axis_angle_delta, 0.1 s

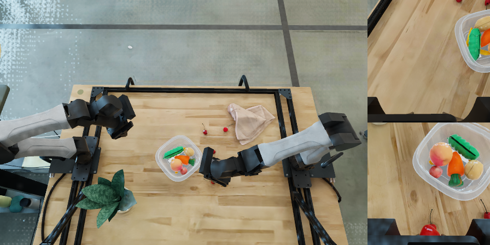R -79 -103 88, 5 53 -85, 97 -21 -7, 31. L 90 280 140, 23 -45 -86, -89 -45 0, 45. Camera -279 6 1035, 42 2 -91, 3 -100 -1

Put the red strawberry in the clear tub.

right position: 4.8 6.0 2.4; rotation: 0.37 -0.49 -0.79 5.0; gripper: 0.0
left position: 0.0 0.0 0.0; rotation: 0.64 0.75 0.16 0.1; gripper: 4.5
